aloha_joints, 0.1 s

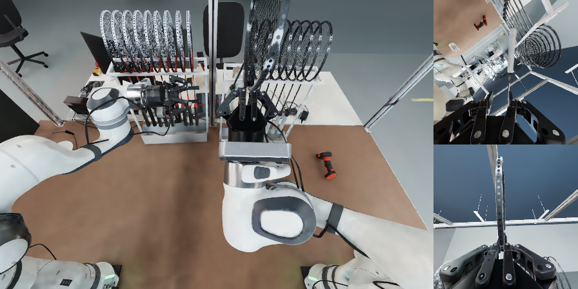R joints 44 -14 24 -108 -124 103 109, 352 -64 876, 80 -2 60, -1 -100 -3, 11. L joints -5 0 -19 -101 -98 113 -42, 531 71 676, 2 -100 7, 83 6 56, 42. Camera 6 8 1116, 58 -2 -81, 1 -100 3
[-0.092, 0.008, -0.333, -1.772, -1.719, 1.964, -0.728, 0.48, 0.772, -0.246, 0.417, -1.887, -2.165, 1.799, 1.898, 0.12]

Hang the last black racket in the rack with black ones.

[-0.041, -0.097, -0.277, -1.897, -1.709, 1.862, -0.724, 0.94, 0.726, -0.276, 0.333, -1.807, -2.289, 1.952, 1.909, 0.00]
